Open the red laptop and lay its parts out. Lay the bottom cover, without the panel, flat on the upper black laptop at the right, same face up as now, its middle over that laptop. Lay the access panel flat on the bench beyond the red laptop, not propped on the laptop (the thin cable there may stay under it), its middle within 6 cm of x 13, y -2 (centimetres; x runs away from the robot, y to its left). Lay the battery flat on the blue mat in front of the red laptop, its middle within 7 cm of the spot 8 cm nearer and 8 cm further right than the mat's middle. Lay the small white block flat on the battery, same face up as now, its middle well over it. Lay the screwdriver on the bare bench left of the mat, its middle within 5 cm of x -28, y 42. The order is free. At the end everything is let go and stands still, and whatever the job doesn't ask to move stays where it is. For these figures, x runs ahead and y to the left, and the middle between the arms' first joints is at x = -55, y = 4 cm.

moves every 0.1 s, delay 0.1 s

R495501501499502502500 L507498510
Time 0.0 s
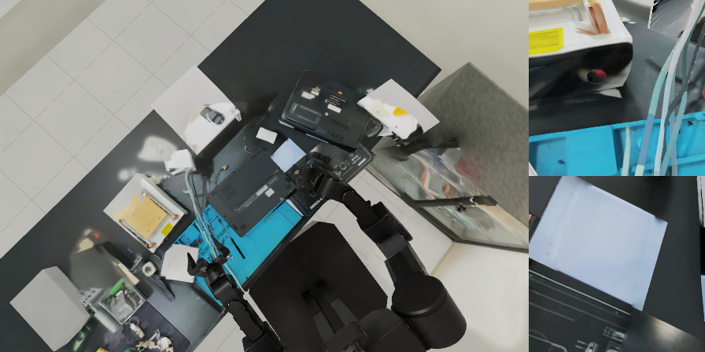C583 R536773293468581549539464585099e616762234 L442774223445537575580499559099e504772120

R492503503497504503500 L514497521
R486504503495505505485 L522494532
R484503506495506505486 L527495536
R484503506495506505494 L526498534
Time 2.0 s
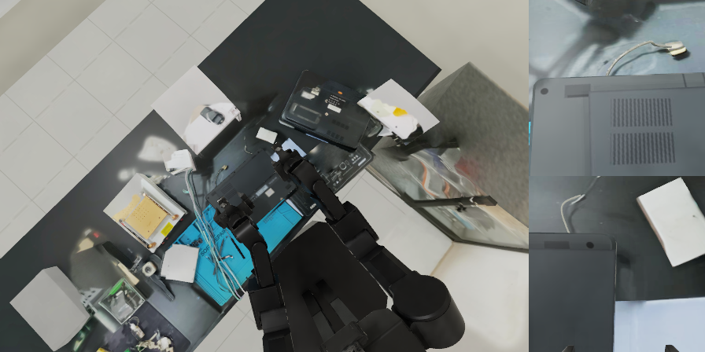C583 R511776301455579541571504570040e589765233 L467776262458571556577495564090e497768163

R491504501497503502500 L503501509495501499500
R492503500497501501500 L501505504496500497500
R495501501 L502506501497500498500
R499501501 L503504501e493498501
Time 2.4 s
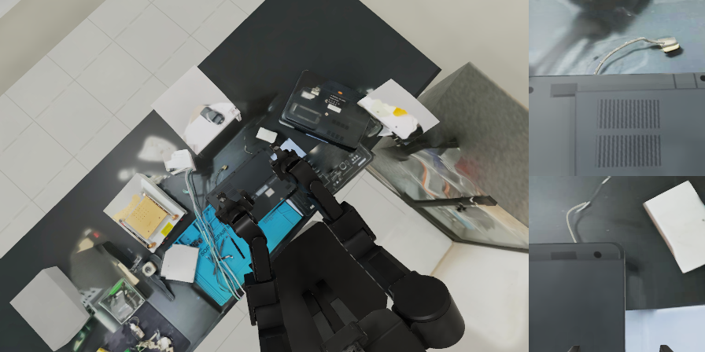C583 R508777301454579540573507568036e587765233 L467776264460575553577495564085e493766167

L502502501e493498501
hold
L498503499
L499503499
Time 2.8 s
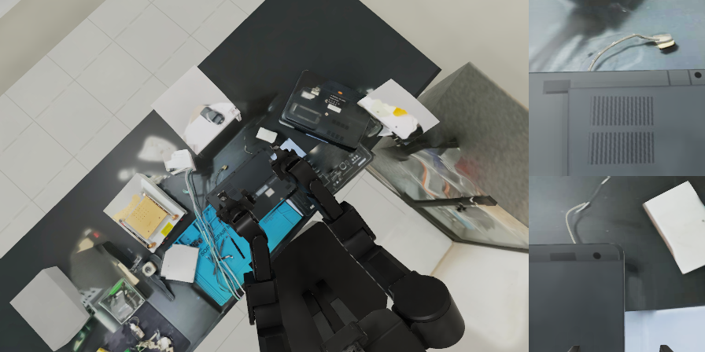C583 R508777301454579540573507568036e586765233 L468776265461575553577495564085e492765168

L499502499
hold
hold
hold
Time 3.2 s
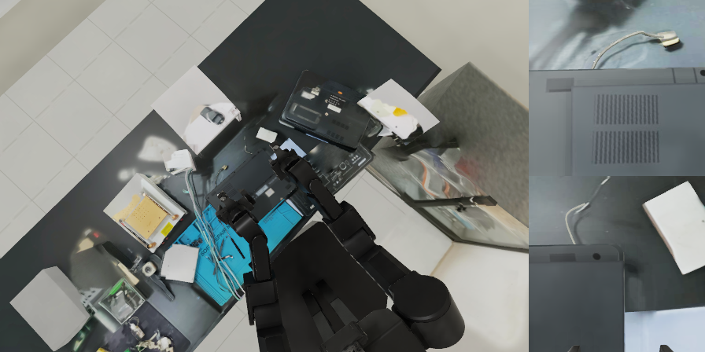C583 R508777302454579540573507568036e586765233 L468776264461576552577495564085e491765168

hold
R491510502 L499510506500501500500
R485518503 L498518510
R485522501 L497521508499501500500
R493520499 L501518505e492497501
R499518499 L501515502e491498499
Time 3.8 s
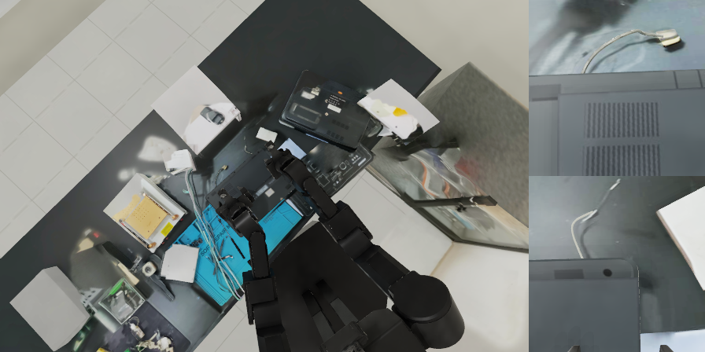C583 R503782303453579540573509568036e583764233 L467783267462576553577494563085e490765168

R502511500 L498508500
R503512498 L500509499
R502513498 L501509500
R503512498 L502509499
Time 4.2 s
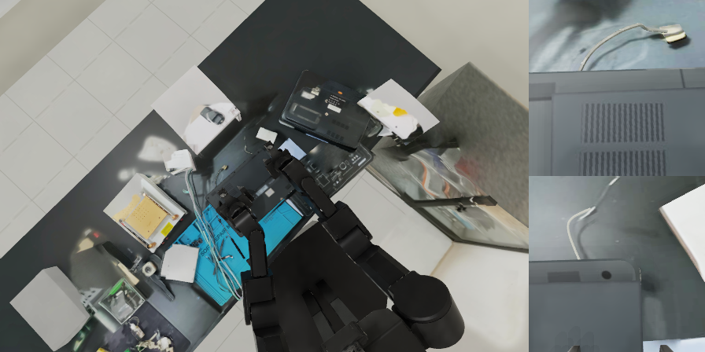C583 R503785303453579540573509567036e583764233 L466786268462575553577495563085e488764168

R503511498 L502508499e493498499
R503511498 L503508499e491498499
R503512497 L499506499
R503512497 L499504500
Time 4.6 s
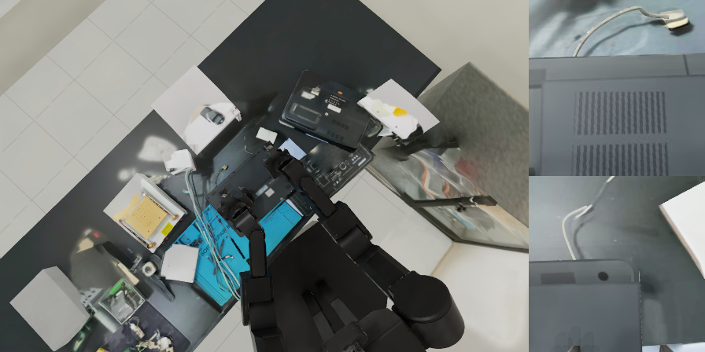C583 R502787304453579540573509567036e583764233 L467789268462576553578495563085e486764168

R503512496 L501504501
R504512496 L501506500
R504510496e507501500 L502506500
R504509496 L502506499e496499500
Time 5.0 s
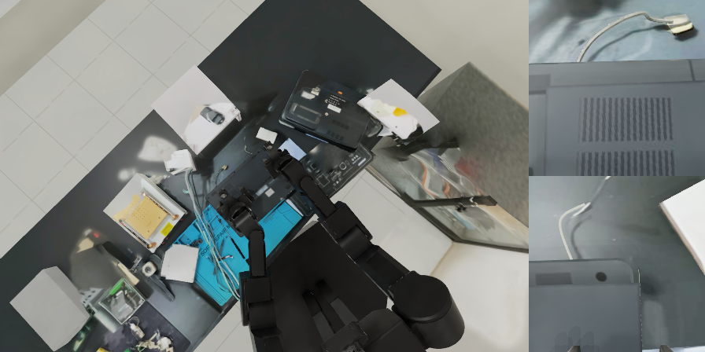C583 R502789304453579540573509567036e583764233 L467789268461575554577495563085e486764167

R505508496 L502506499e496499500
R507508499 L502506498
R507507499 L502505498
R507507499 L502505498
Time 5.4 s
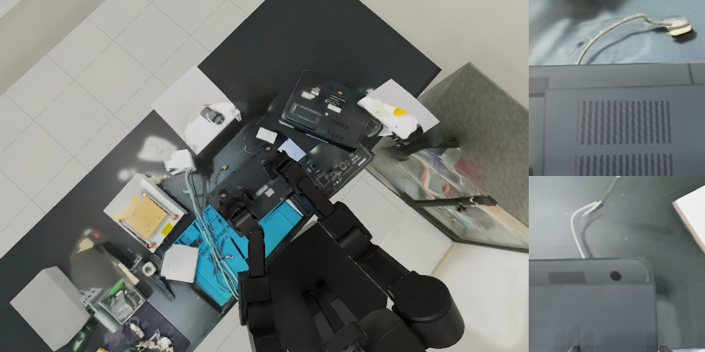C583 R501789303453578540573509568036e583764234 L466789268461575554577494563085e485763168

R507507499 L502505498
R507507499 L502505499
R507506499 L502505499
R503503500 L502505498
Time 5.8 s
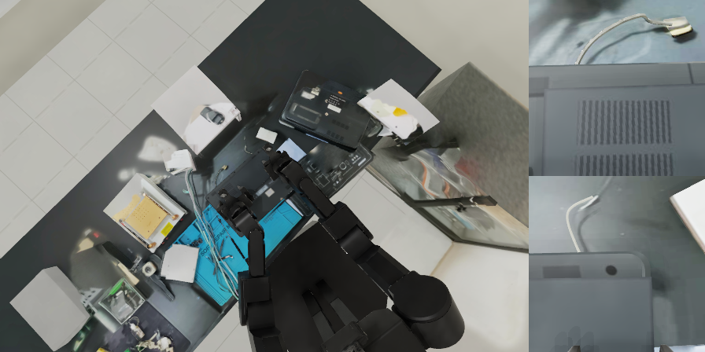C583 R502790303453578540573509568036e584764233 L466789268461575554577494563085e485763168

R503503500 L502505498
R503503500 L502505499
R498502495 L507502502
R493500491 L512500506
R488500487 L517499509500501499500
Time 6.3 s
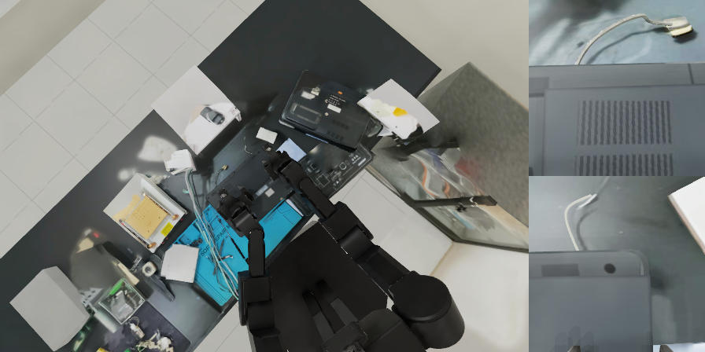C583 R502790303454579541573508568036e584764233 L466789268461575553577495564085e485763168

R483500484499499502500 L522498511
R481500482498499503500 L523497511501501498500e504497511
R479500480498498503500 L523497511501501497500e502496511
R478498482497497503500 L520494512501504497500
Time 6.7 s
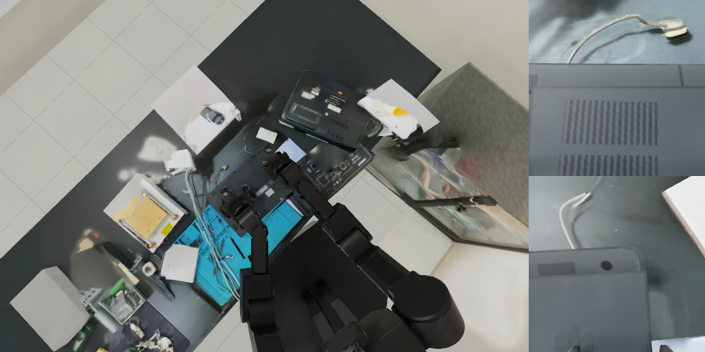C583 R502790302456579543575507565036e583765233 L468789270459575552575495566086e485762171

R479496485496497504500e492498501 L518490512502505497500
R478491487495497505500e492497503 L517485513502505497500
R477486488497495504500 L515479515503504497500
R475480490497496505500 L514474516504504497500
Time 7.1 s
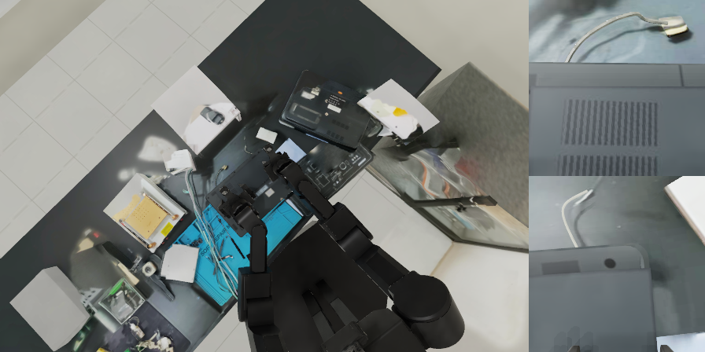C583 R502790302455580540576510564036e584764233 L468789270461577550575495566086e484761172

R473474492498496506500 L513468518506504498500e490490513
R473467492500496507500 L513461518507504499500e488489513
R473462492501496507500 L513454517507505502500
R472456494502496508500 L514453518508504501500
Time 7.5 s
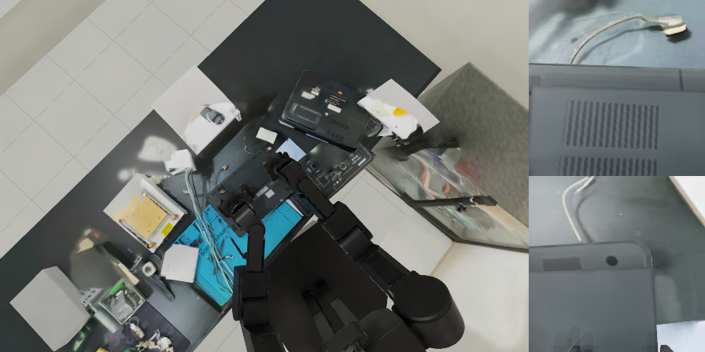C583 R503789301457583536576512564036e583764234 L468786270464579549575493566086e480759173

R471455495503496508500e487493509 L516460515507504501500
R473466493503496507500e488494507 L518473512505504500500
R474474492503495505500 L520481511504505499500
R474478491502495505500 L519485511504505499500
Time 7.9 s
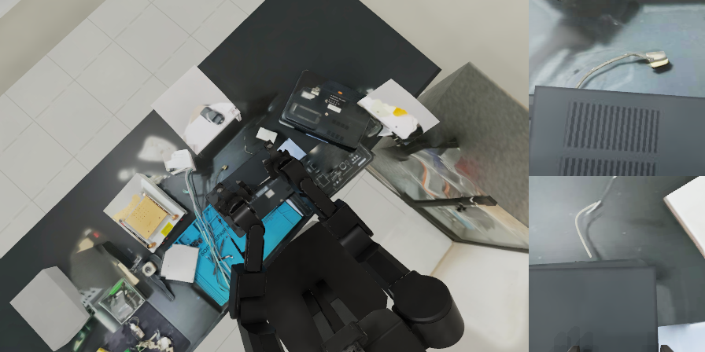C583 R502783301455582536576513563036e583763236 L466778272462577551574493566086e478757175

R473478492502495506500 L518484511504504500500
R473478492502496506500 L518485511504504500500
R474478492502496506500 L518484511505504500500
R473478492502495506500 L518485511504504500500
R473478491502495506500 L519485511504505499500
R467478500502496506500 L512485519504504500500
R459478510502497506500 L505485528504504500500
R452478518502496505500 L498485536504503498500
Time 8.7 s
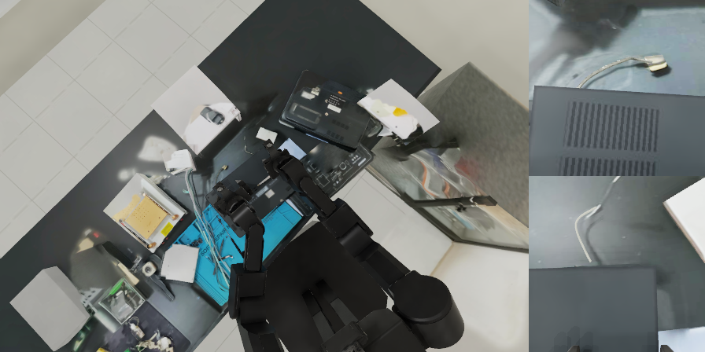C583 R501782304455581537576513563036e582762238 L465777273462577552575493565086e477756176

R450481518501495505500 L495487538503501498500
R456485509500495505500 L500490530502501498500
R457487509499496504500 L501492530502502498500
R454487513499495504500 L498493534503502498500e498478527
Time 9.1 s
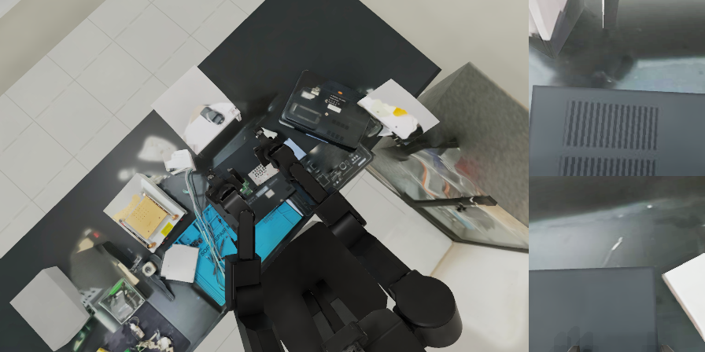C583 R493781314454580538576513564036e575755246 L458776283461576552575493566086e475749184

R456483509500495504500 L500491530502501498500e498478526
R455484510500495504500 L499491531
R455492514500495504500 L499500535502502499500
R462493505499496503500 L506502525
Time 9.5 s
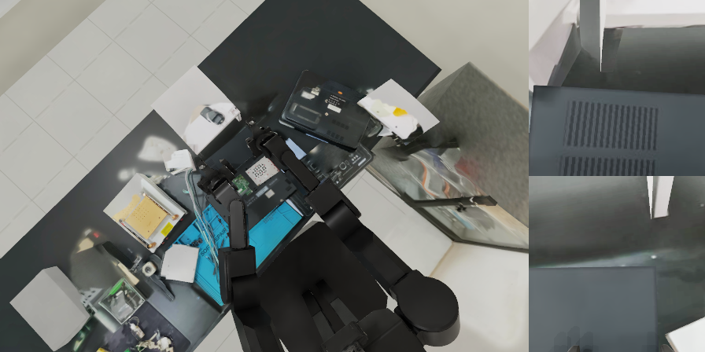C583 R485782323452580537574514566036e568747253 L450776292461575553574492566086e473743191

R468497494499496503500 L512508516
R470506490501496504500 L514518513502502498500
R474512487499496503500 L518525509501502497500
R474507487499496503500e486490502 L520522508501502497500
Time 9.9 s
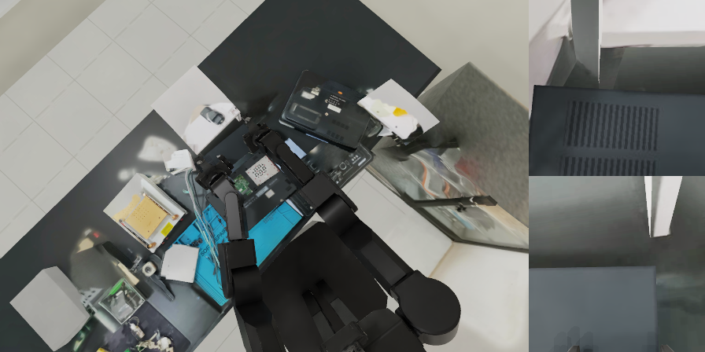C583 R483789326453580536574514566036e564741257 L448784296460575552574493567086e474739196

R472495491501497504500 L519511510502502498500e506496507
R474488493502496503500 L522507510502503497500e505495508
R477487497502496504500 L516499509502505500500
R480489501502496505500 L509496508503504499500
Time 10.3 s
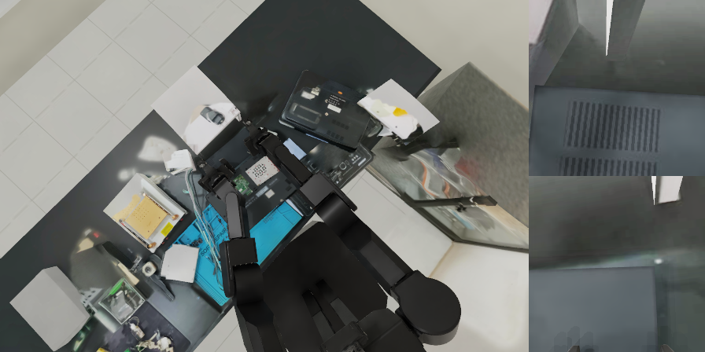C583 R483796325453581535574514565036e563740258 L448793294461577551573492568086e475739197

R480487501502497504500 L510495508503503499500
R485488502501498503500 L508496505503502499500
R486488504502497503500 L505498503
R488489506502498503500 L504500501
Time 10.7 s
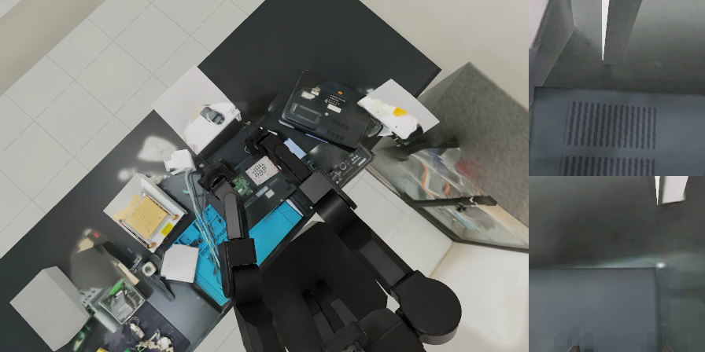C583 R483797326452580535573515567036e563738259 L448793294462576552574491566086e475739196

R489490504501499503500 L504499502
R490491503 L502497501
R492491504 L499497499
R495492505 L498498498e492500495
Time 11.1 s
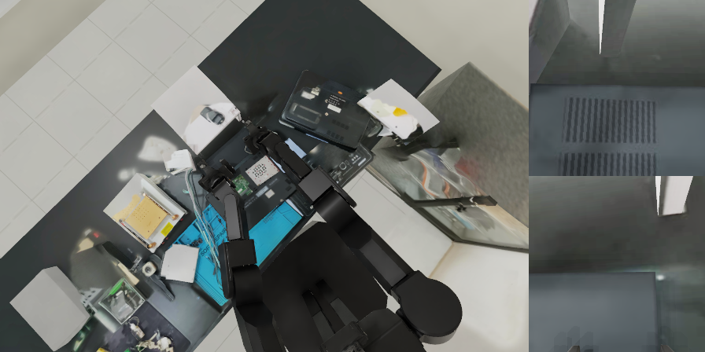C583 R482797327450579534572516568036e562736261 L449794294463576553575491566085e474740195

R496492506 L497498498e492498496
R496491507 L495493499501501503500
R497490507 L498489502
R496490506 L502490504
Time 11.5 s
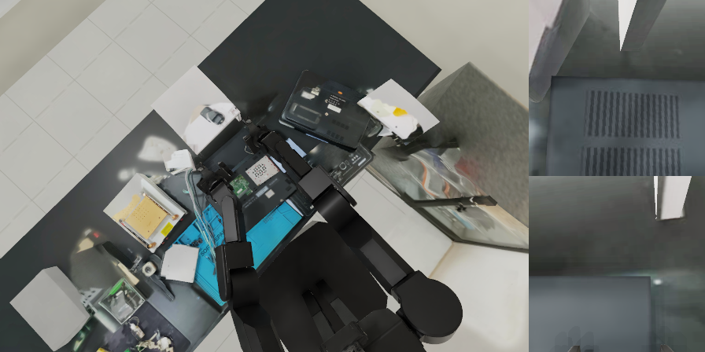C583 R482797327449579534571516569036e562735262 L447795292463576553574490566085e472740194

R496490506 L503492504
R496490505 L503494503
R496490505 L502495503
R496489506 L502494503
R496490505 L502495503
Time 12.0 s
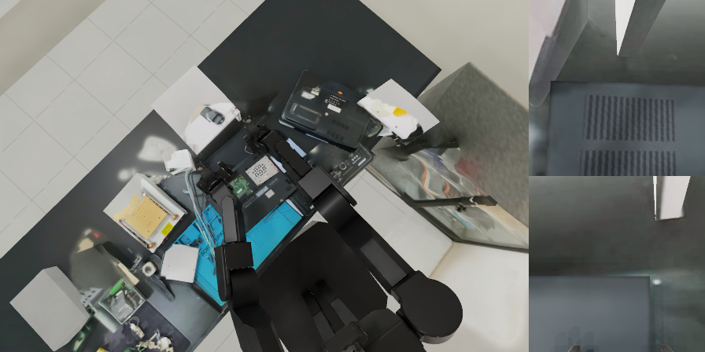C583 R482797328449579534571516569036e562734262 L447794292463576554575490566085e472740193

R495490505 L502496502
R494491502 L501498501
R493492501
R493493501
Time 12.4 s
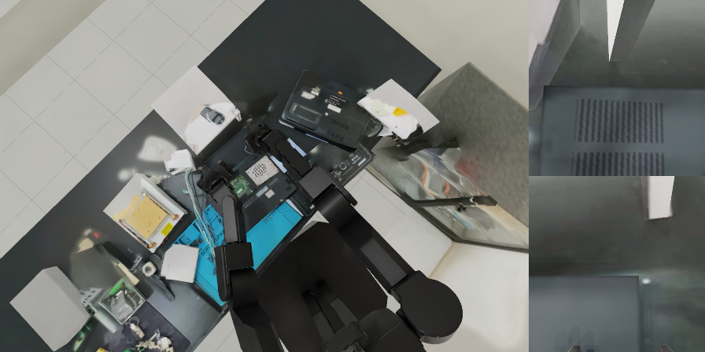C583 R483797328449579534571516568036e562734262 L447793293463575555575489565085e472740193

R494494500
R496497498
R498501498
R498500498
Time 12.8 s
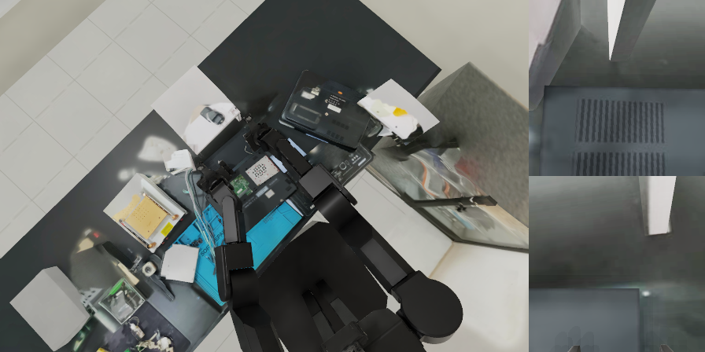C583 R482795329449578535571516568036e562734262 L447793293463575555575489565085e472740193

R500502498
R500502498
hold
R501488498 L500495499
R504475496 L501490497
R505466492502499502500 L501484498
R512463492503500502500 L501481499
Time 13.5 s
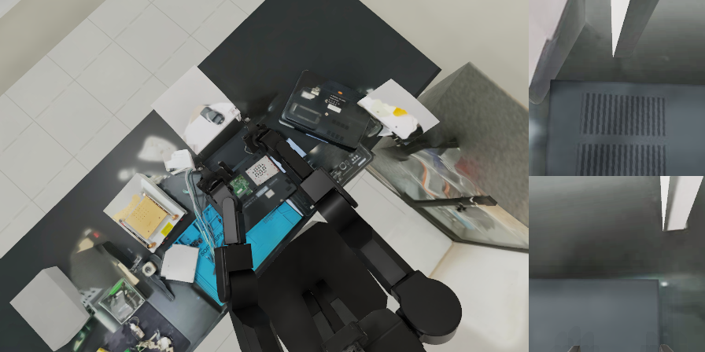C583 R482790326450580532570517569036e564738260 L448791292464576554574489566085e471740192

R514463491504501502500 L501480499
R513470483503501502500 L503480497
R513477476503500502500 L504480494
R516483472502500502500 L504480492
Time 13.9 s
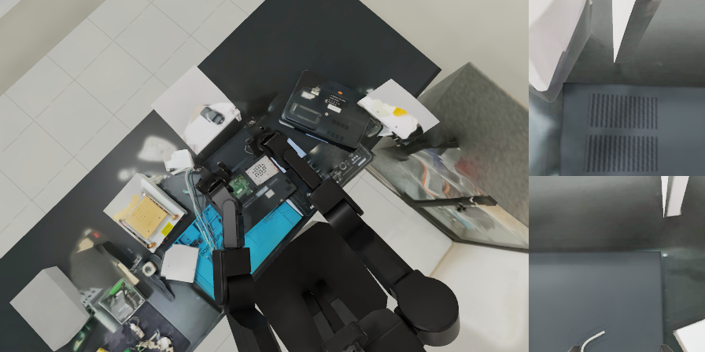C583 R486779319449580533571517569036e571748254 L448784290464576553574489566085e469741189

R513490484 L503485497
R512490485505499500500 L504487495
R516490478506498497500 L506488489
R518491469507496497500 L506486486
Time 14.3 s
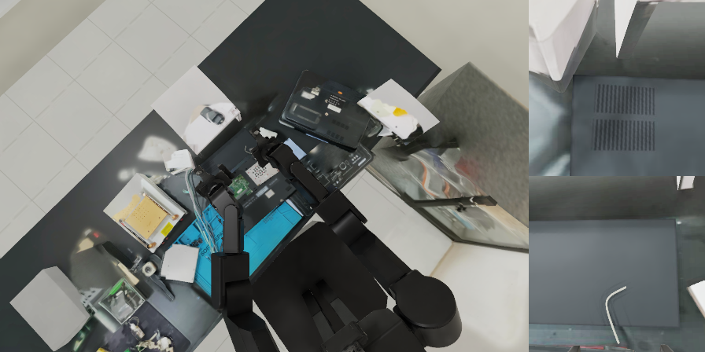C583 R491774310448578534570515570036e576755247 L450779286464576554575489566085e467742186

R512498479505497498500 L503490492
R511497481508495496500 L507489489
R514496476513492493500 L510488480e491505484
R511498479509494496500 L508492485
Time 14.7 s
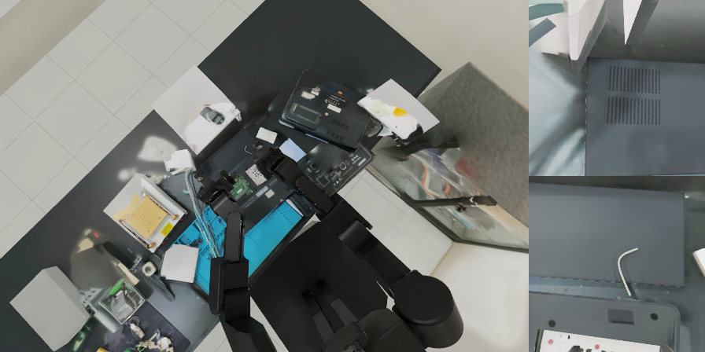C583 R495772300450577539566505575036e582760242 L452776280463576553574489566085e464745181

R510506479508493494500 L507492484
R510503481512491492500 L511489480
R511501476514489492500 L513489474501502502500
R512506475514490492500 L511492472501502502500
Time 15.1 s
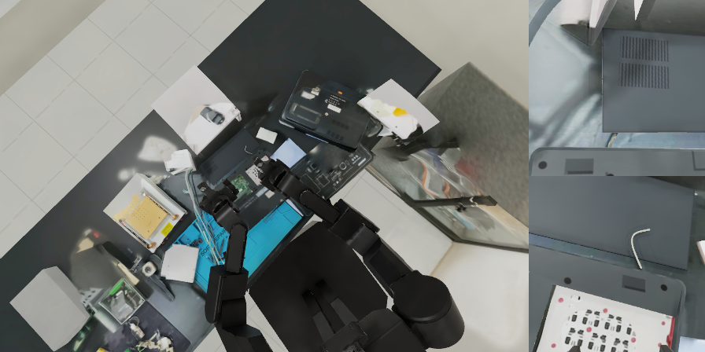C583 R498772291452575544556488582036e589762239 L455773271463576553574490566085e461747174

R511506476514490492500 L510493472501503502491
R510504476514489492500 L510493472501503502491
R510503476514489492500 L509494472502503502488
R510505476514489491500 L509496472502503503493
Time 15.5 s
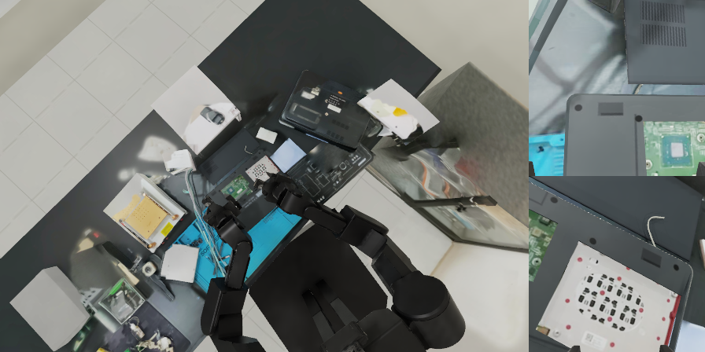C583 R501774282453571552542466584036e597763238 L458772259463575554576492564074e458749164

R509505475513489491495 L508498470501503503487
R510505475513489492495 L508500471500504503491
R510505475514489492500 L506499471501503503486e499507471
R511506475513489491500 L507499470501503503491e501507471
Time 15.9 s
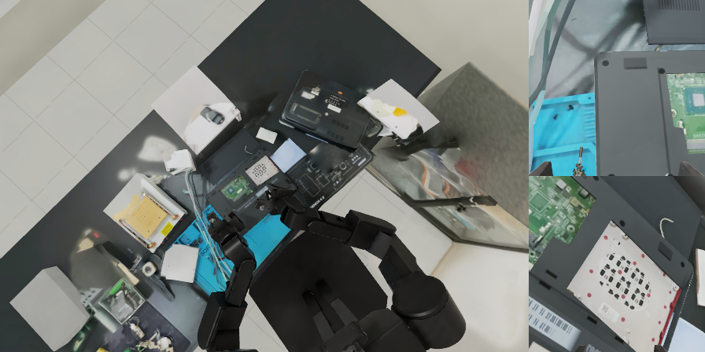C583 R503775273452565559524445580031e603763237 L460772247461573556579495561057e456751153

R510506474513489492500 L509501470500503502487
R510504475513489492500 L505499471501503503492
R510506474512489491500 L507501472501503503489
R509505475513489492500 L510504471500502502494
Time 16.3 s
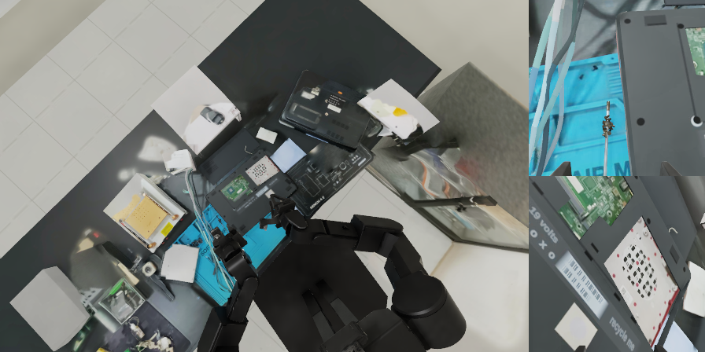C583 R506776263450559564506429570031e608762238 L463773235461572557581498558040e456753142

R510505475513489492500 L513507473500502501493
R511507474513489491500 L513507475501502502500
R510506474513489492500 L514511475
R509506475512489492500 L516513476e514508476
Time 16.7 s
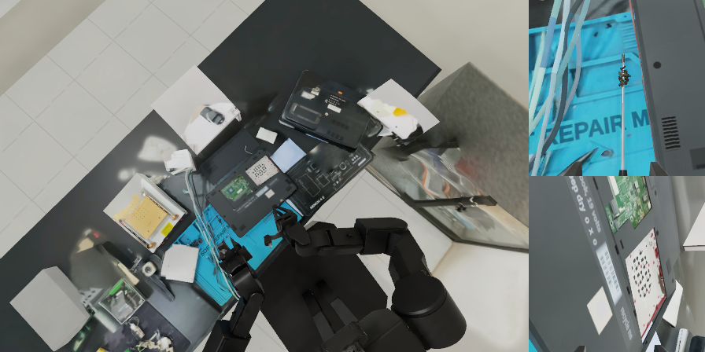C583 R509777254446551567488416554031e611761239 L467777224460571558582500557031e457754132

R508505484507493494500 L510507486e511506485
R504510488507494495500 L508506489
R501514490510493495500 L504502493
R501519490507494494500 L506504491
